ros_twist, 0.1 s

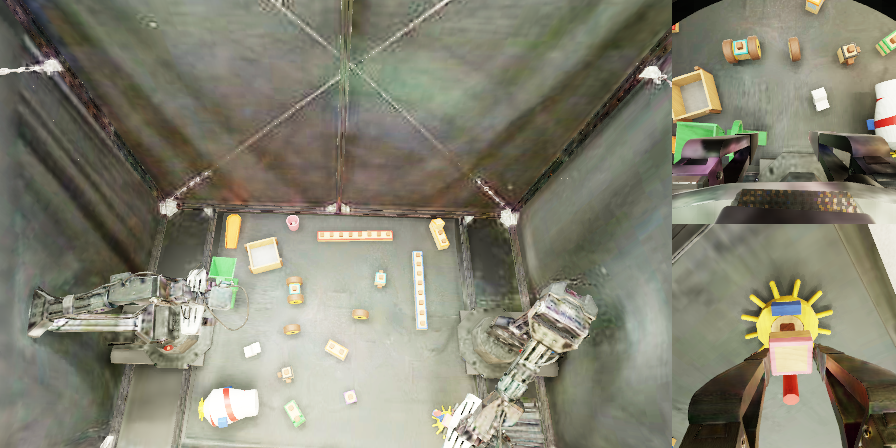R -220 -316 54, 2 0 -100, -84 54 -2, 30. L 29 312 214, 6 -35 -94, -100 -2 -6, 51. Camera -219 11 1244, 44 0 -90, 3 -100 2

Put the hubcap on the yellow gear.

right_twist: {linear: {x: -0.006, y: -0.016, z: -0.009}, angular: {x: 0.00, y: 0.00, z: 0.00}}
right_gripper: {position: 0.000}
left_twist: {linear: {x: 0.000, y: 0.000, z: 0.000}, angular: {x: 0.00, y: 0.00, z: 0.00}}
left_gripper: {position: 0.052}
